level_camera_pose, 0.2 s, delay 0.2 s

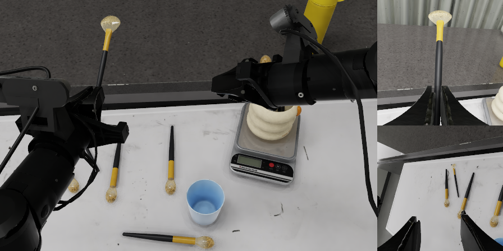R 57 388 350, -76 52 39, 64 70 31, 38. L -136 382 329, 20 24 95, 98 -11 -18, 5. Camera 717, 0 81 59, 100 0 0
R514597338424552539564570531038 L466596332520524595598489482005

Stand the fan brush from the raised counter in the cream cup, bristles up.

R499600332416552518554582517038 L470607322532530590595495468000
